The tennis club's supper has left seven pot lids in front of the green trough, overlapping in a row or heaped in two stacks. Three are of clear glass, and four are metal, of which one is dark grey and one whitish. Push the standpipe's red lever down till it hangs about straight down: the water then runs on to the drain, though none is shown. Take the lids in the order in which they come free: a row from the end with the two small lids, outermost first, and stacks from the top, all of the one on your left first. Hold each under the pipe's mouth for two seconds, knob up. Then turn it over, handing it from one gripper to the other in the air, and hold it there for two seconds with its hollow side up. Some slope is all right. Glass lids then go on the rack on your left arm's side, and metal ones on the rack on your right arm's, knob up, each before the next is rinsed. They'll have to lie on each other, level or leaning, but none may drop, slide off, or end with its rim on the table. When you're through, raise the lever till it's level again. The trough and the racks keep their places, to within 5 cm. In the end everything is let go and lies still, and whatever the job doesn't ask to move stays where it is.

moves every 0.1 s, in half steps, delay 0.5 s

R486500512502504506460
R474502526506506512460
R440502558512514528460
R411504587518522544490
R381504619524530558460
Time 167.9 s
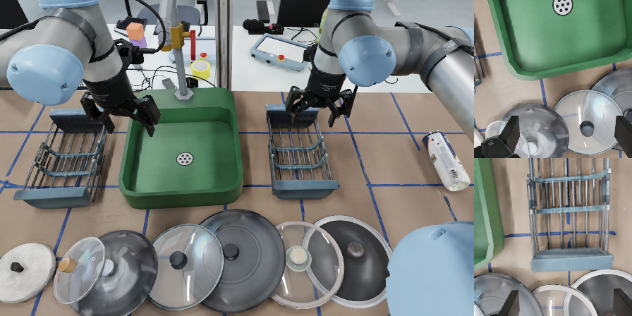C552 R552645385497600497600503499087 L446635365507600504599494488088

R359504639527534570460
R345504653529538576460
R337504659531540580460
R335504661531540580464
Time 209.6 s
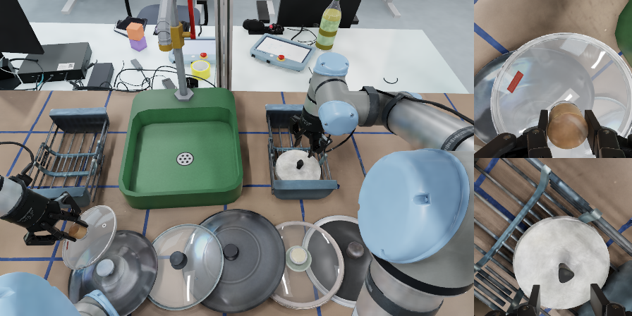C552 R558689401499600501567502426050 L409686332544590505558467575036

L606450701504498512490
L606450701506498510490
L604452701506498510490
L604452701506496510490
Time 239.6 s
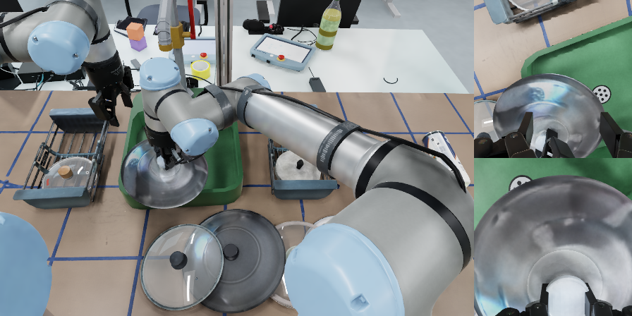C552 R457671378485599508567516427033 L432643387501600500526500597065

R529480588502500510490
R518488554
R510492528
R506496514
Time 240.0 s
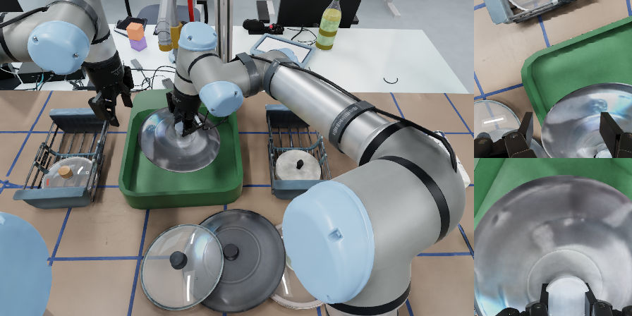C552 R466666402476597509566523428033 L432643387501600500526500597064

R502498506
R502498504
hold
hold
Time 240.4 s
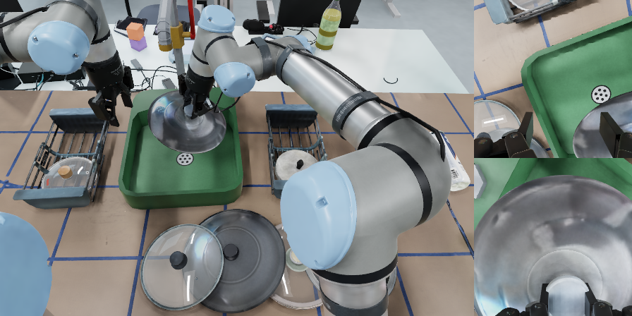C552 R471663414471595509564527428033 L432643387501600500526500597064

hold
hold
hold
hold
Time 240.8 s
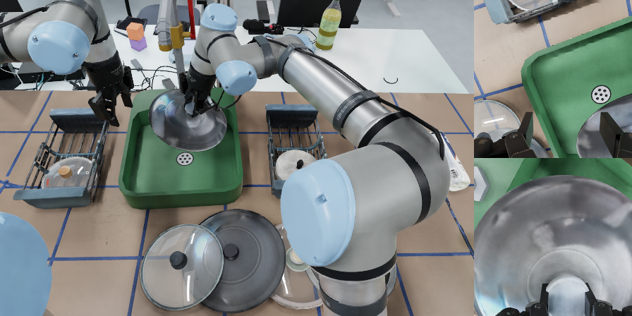C552 R471663416470595509564527428033 L432643387501600500526500597064

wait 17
R498496488506502504490
R498490474514502510490
R494480450528504520490
R493470428540506528490
R491464410550508536490
R491460398558510540490
R493458390560510542490 L506488500494490500500
R493456386562510544490 L510476498488482498500
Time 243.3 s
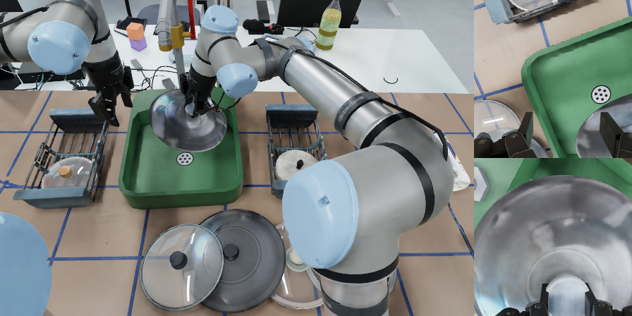C552 R471663415469594512564530429033 L432643387501600500526500597064

R495456384562510544490 L522446494474460496500
R495454384562510544490 L532422492462442492500
R495454384564510545490 L548400490450424490482
R495454384564510545490 L560384486440410488482
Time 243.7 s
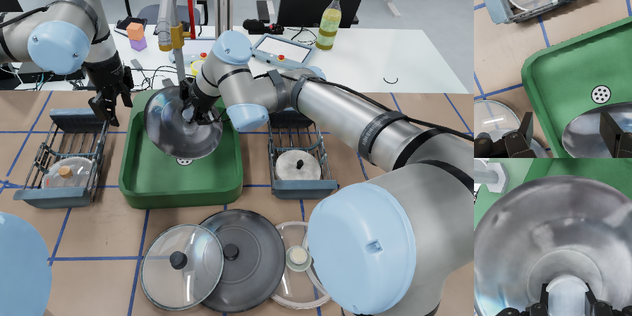C552 R470659406458586530556551434033 L432643387501600500526500597064

R495454384564510545490 L578382485434402485482
R497452384562510544490 L592384483432396485490
R497460396554508540490 L604404477434400485494
R499468410546506534490 L612424475436404487500
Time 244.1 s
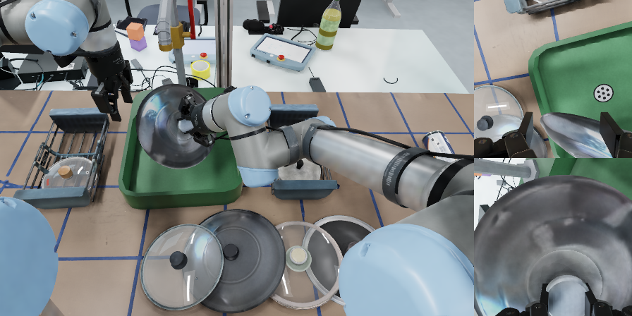C552 R469655392446566552542575449033 L434638387503600491512508599064

R500478438532504524490 L604470465448424490500
R500486460520502514490 L594510459460444492500
R502494478510502508490 L576538457474464496500
R500498490504500504490 L560556456486480498500
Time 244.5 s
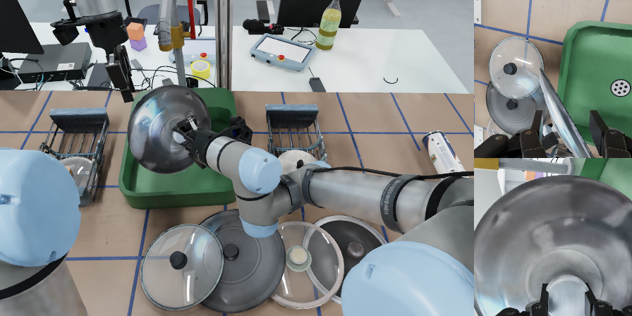C552 R468649379438539568525592470033 L443624386517594470476533591046

R500500496 L538544468494490498460
L522530478498496500460
L512516488498498500460
L506506494
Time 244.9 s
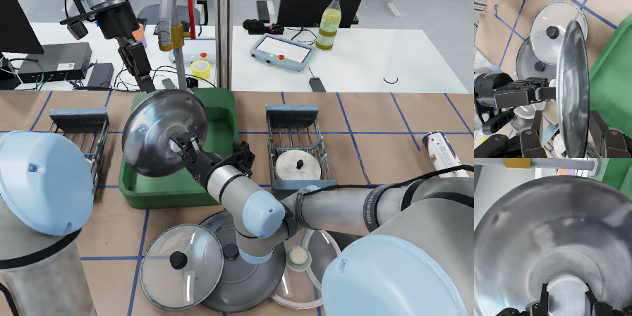C552 R468646370436521574513598484033 L456619382533584458450553568046

L502502496500500500466
L502500498500500500480
L502498498500500500493
L502498498500500500493
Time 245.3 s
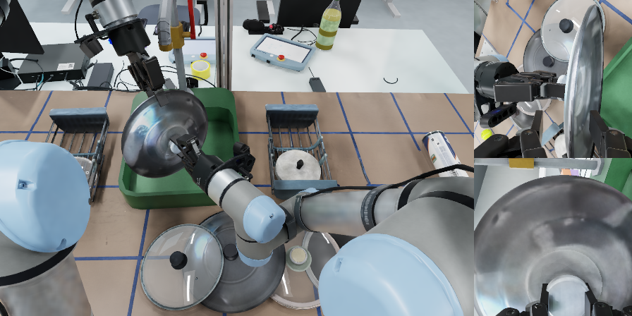C552 R468645370436519575512598485033 L461624378537582457447557563040

hold
hold
R502500500500502500527
R502500500500502500527
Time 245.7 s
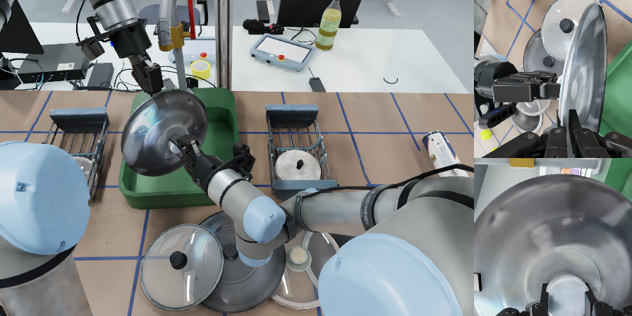C552 R467645369436519574512598485033 L461625378537582457447557563005

R502500500500502500527
R502500500500502500527
R508498490500500500520
R514496482500500500506
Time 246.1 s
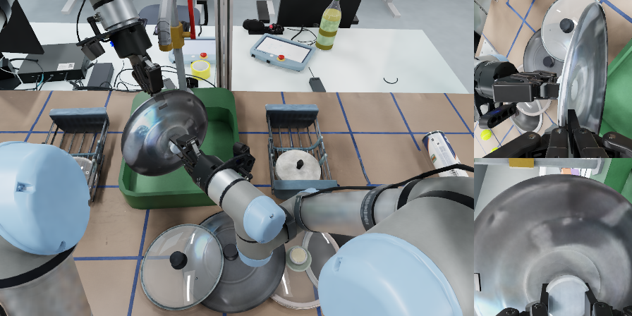C552 R467645369436519574512598485033 L462625378537582457447557563004

R530490462
R544484446
R546482444 L498504502506504504496
R544484448 L496510504512508508496
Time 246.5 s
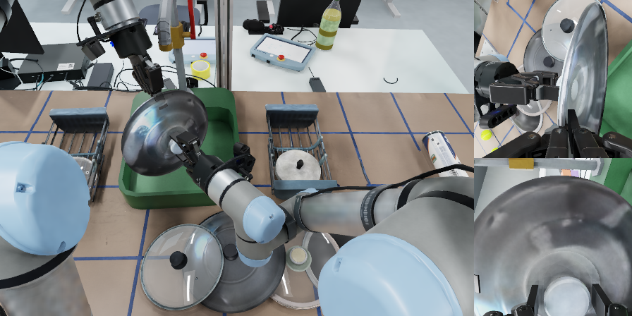C552 R468646370436519575512598485056 L462625377537582456447557563004

R532488462 L494526510528518520496
R522490476 L494538516542528530496
R512494488 L492552522560536540496
R508494494 L492560528572544547496
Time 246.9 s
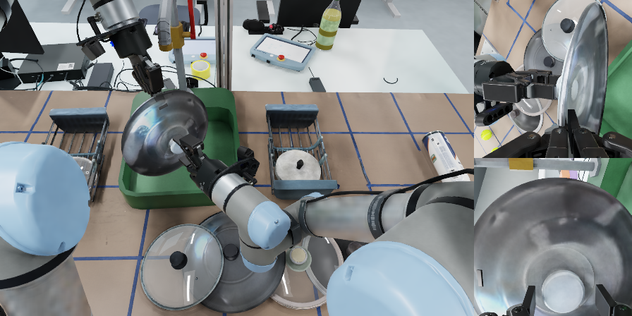C552 R471645366436519575512598485059 L462625377537582457447557563004

R504496498 L492564530582548547496
R502496498 L492566532588550545496
L492564532588550539496
L492560530588548535496
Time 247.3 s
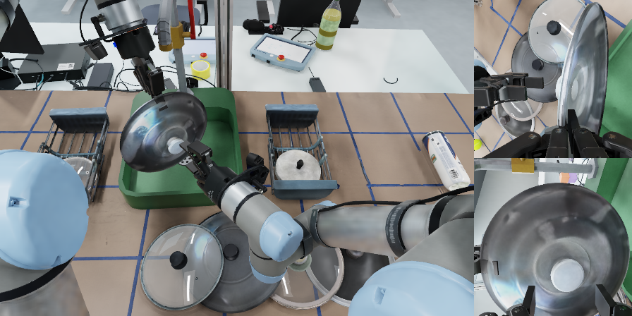C552 R475644361436519575512598485059 L461627378528588463447547571004

L494556528586546529496
L494554526582544525496
L496550524580542521496
L496548522578540517496
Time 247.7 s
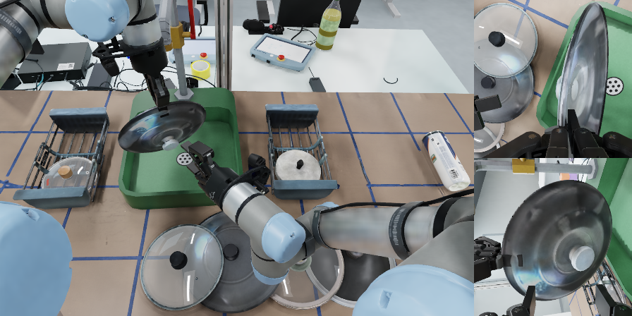C552 R475643360436519575512598485059 L460635382506599490458511590004

L496546520574538513496
L496544518572538509496
L498542518570536505496
L498540516568534503496
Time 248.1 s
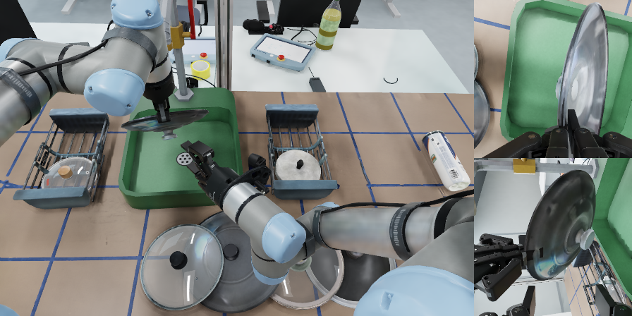C552 R476643360436519575512598485059 L460642386495596526477473594004

L498532514558530500496
L498528510550526500496
L498520506534518500496
L498512502522512500496
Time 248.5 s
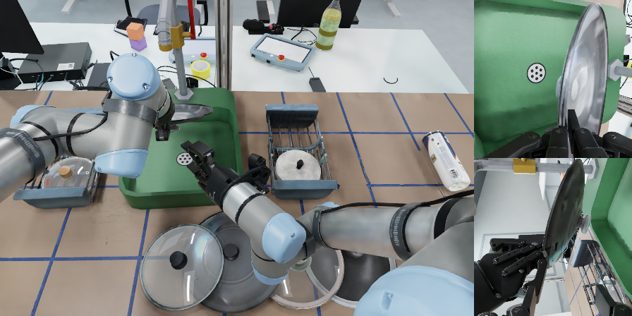C552 R476643360436519575512598485059 L459648389497583555494445583004

L498508500512506500496
L498506500
L498504500
hold
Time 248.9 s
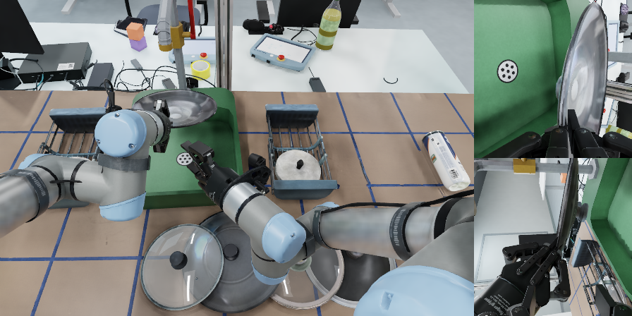C552 R476643360436519575512598485059 L459652391505567574504425567004

hold
hold
hold
hold
